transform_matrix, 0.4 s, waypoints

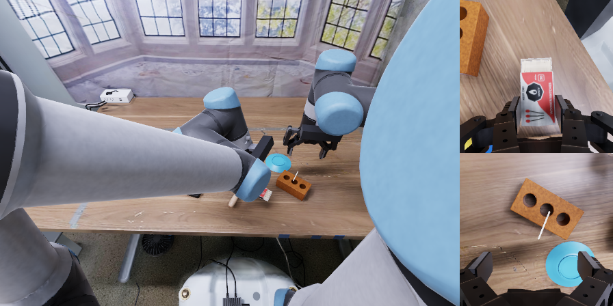R 463 -218 130, 0 -1 -100, 18 98 0, 85. L 383 -54 84, -17 -29 -94, -87 49 0, 34. Camera 10 7 619, 69 1 -72, -1 -100 -2
right matrix: -0.983 0.183 0.005 0.463 0.183 0.983 -0.005 -0.218 -0.005 -0.004 -1.000 0.130; gripper: 0.085
left matrix: -0.460 -0.872 -0.166 0.383 -0.822 0.489 -0.293 -0.054 0.337 0.002 -0.942 0.084; gripper: 0.034

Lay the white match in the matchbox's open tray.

right matrix: -0.848 0.530 0.003 0.469 0.530 0.848 -0.004 -0.215 -0.004 -0.002 -1.000 0.088
left matrix: -0.461 -0.872 -0.163 0.383 -0.821 0.489 -0.296 -0.054 0.338 -0.002 -0.941 0.086; gripper: 0.000
